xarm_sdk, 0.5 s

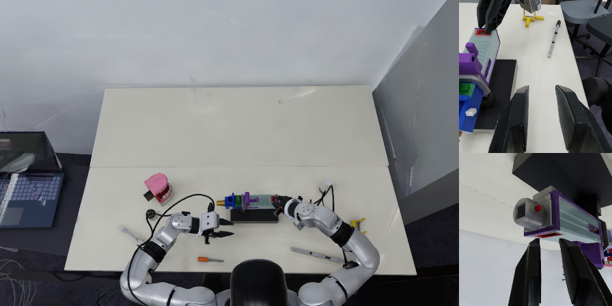R 322 -90 133, 52 42 -75, -69 72 -7, 16. L 228 62 149, -3 -92 -38, -100 2 3, 23. Camera -9 57 1138, 45 0 -89, -2 -100 -1
right.set_servo_cartesian([322.0, -89.6, 133.4, -174.3, 41.4, -132.3])
right.set_gripper_position(168)
left.set_servo_cartesian([227.7, 62.0, 149.0, 175.7, -67.6, -87.1])
left.set_gripper_position(240)

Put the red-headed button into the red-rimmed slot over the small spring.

right.set_servo_cartesian([321.1, -89.4, 149.7, -174.4, 41.4, -132.4])
right.set_gripper_position(165)
left.set_servo_cartesian([230.5, 94.7, 134.6, 181.3, -62.8, -96.6])
left.set_gripper_position(376)
